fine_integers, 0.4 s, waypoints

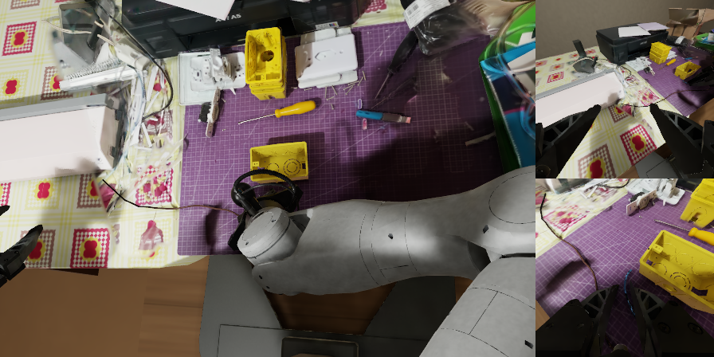R 336 36 11, 43 38 -82, 66 -75 1, 23. L 264 401 174, 76 -32 -57, -40 -92 -2, 82. Camera 152 -203 860, 25 24 -94, 7 -97 -23
33598,3614,1052,-26251,-10008,-8371,2334,26404,40058,17449,25808,-5487,13620,8220

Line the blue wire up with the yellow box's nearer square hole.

33632,3606,931,-26240,-9973,-8291,0,26405,40058,17449,25808,-5487,13620,8220
